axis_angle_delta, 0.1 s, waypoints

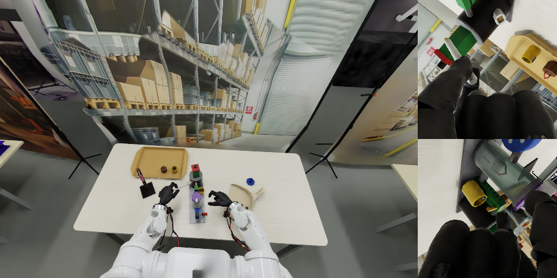R 396 -36 145, -5 97 -22, -99 -2 13, 34, tips 9 -114 205, 13 -159 198, -3 -123 128, 10 -123 116, 29 -121 107. L 436 161 199, 56 -80 -21, 82 57 2, 5, tips 10 140 212, 1 148 197, -14 122 126, 0 125 114, 14 123 106. Camera -74 -20 1255, 66 1 -75, 5 -100 3

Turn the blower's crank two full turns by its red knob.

right position: -2.9 -0.2 -5.0; rotation: -0.79 -0.47 0.40 9.9; gripper: 3.7; thumb: 0.1 -0.1 0.0; index: 0.0 0.1 0.0
left position: 1.1 2.9 -2.5; rotation: 0.76 0.64 0.12 10.6; gripper: 0.1; thumb: 0.0 0.0 0.0; index: 0.0 0.0 0.0
